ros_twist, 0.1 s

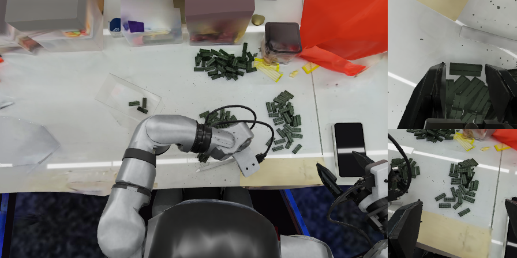R 168 -273 200, 73 34 -59, 40 -92 -3, 80. L 192 -66 13, -9 -5 -99, -59 81 1, 38. Camera 126 36 711, 17 2 -99, 9 -100 0

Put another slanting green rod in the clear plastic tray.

right_twist: {linear: {x: 0.000, y: 0.000, z: 0.000}, angular: {x: 0.00, y: 0.00, z: 0.00}}
right_gripper: {position: 0.080}
left_twist: {linear: {x: -0.001, y: 0.001, z: -0.008}, angular: {x: 0.00, y: 0.00, z: 0.00}}
left_gripper: {position: 0.000}
